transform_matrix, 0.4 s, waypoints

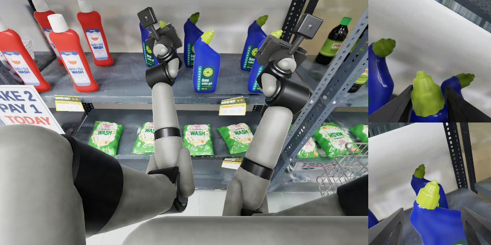R 602 -216 202, 97 -24 6, -21 -93 -29, 65. L 730 118 201, 98 -3 19, -11 -90 43, 36. Base. Camera 66 60 419, 70 0 -71, 0 -100 0
right matrix: -0.131 -0.212 0.968 0.602 -0.269 -0.933 -0.241 -0.216 0.954 -0.292 0.065 0.202; gripper: 0.065
left matrix: -0.159 -0.112 0.981 0.730 0.443 -0.896 -0.030 0.118 0.882 0.430 0.192 0.201; gripper: 0.036
base: 0.000 0.000 0.000

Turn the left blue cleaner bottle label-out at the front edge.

right matrix: -0.139 -0.209 0.968 0.602 -0.268 -0.933 -0.240 -0.216 0.953 -0.293 0.073 0.203; gripper: 0.066
left matrix: -0.149 -0.108 0.983 0.730 0.447 -0.894 -0.030 0.117 0.882 0.435 0.182 0.213; gripper: 0.000
